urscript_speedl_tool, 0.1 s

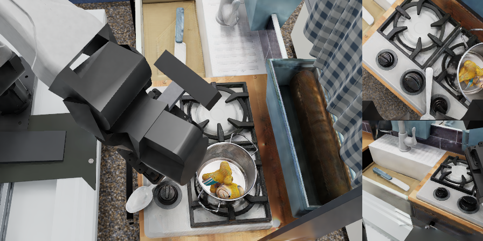R -41 525 195, 29 92 27, 71 -1 -70, 43. Camera 745, 1 89 46, 100 -1 0

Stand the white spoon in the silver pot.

speedl(in_tool([0.003, 0.000, -0.003, -0.03, -0.02, -0.02]), a=5)
rq_move(110)
